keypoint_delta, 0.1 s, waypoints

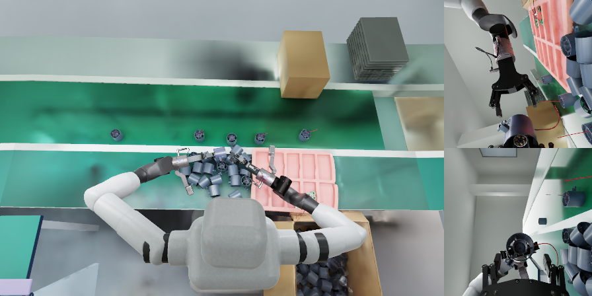R 44 1137 344, -85 0 53, 0 100 -1, 69. L -31 1135 360, 98 0 22, -6 97 25, 23. Camera 1347, -1 95 32, 100 1 0

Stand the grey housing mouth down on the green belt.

R500498501500494500500503501 L500499501501479493498523504
